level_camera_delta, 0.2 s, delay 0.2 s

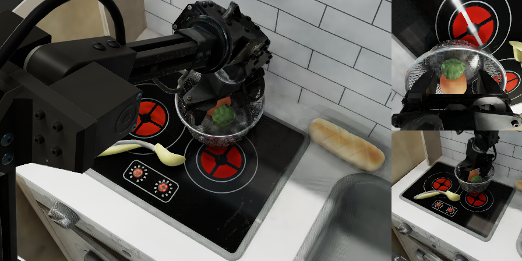R 27 565 366, -11 98 16, -90 -3 -43, 55. Camera 606, 0 86 50, 100 0 0

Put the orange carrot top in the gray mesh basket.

R500443483502501498501
